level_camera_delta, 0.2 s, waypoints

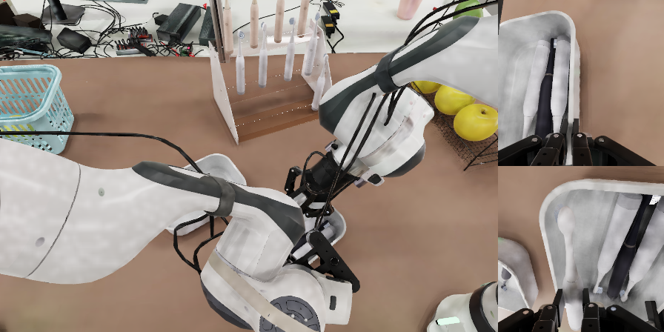R 92 661 361, -59 78 -20, 61 27 -75, 23. L 112 708 233, 19 86 47, 58 29 -76, 8. Camera 769, 0 80 59, 100 0 0

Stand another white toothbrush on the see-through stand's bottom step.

R500497499500500500477 L501499502500500500492
